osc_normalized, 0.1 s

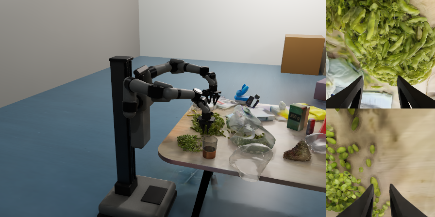R 497 -78 73, 2 -1 -100, 100 -10 2, 20. L 489 195 172, 0 -1 -100, -85 52 0, 44. Base. Camera 742 -1731 830, -28 90 -34, 95 30 0

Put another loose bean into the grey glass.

[-0.019, 0.058, -0.050, -0.001, 0.001, -0.045, 0.54, 0.000, 0.000, 0.000, 0.000, 0.000, 0.000, 0.01, 0.000, 0.000, 0.000]
